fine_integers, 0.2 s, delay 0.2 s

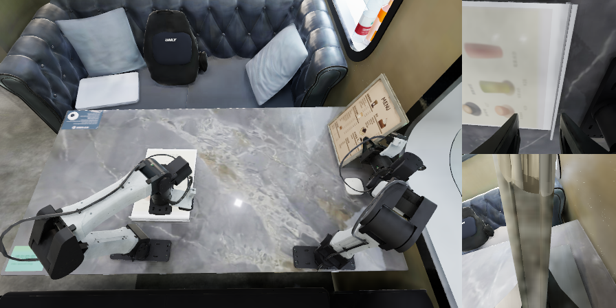R 379 -473 156, 98 11 -19, 4 -94 -34, 8. L 132 236 92, 0 19 -98, -100 -6 -2, 37. Camera -120 -12 900, 50 3 -87, 4 -100 -1
37925,-47305,15598,-21958,2700,-17838,834,13151,23592,9213,-21793,20560,1890,3732

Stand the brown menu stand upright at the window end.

37640,-47383,14922,-21970,2587,-17988,52,11015,25253,7919,-21325,20796,3388,3648
